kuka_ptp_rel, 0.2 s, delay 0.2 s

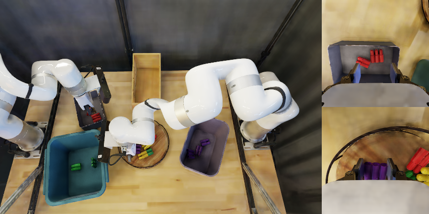R joints 200 -37 -195 83 11 47 2, -78 46 42, -1 -1 -100, 100 -1 -1, 42. L joints -8 -22 27 26 12 45 -9, 110 231 123, 0 0 -100, -94 -34 0, 59. Camera -320 -88 991, 43 0 -90, -4 -100 -1

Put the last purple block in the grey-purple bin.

R: PTP_REL {A1 0.55, A2 4.07, A3 -0.50, A4 -0.53, A5 -1.24, A6 3.36, A7 0.77}
R: GRIP(0.0)
L: GRIP(60.0)
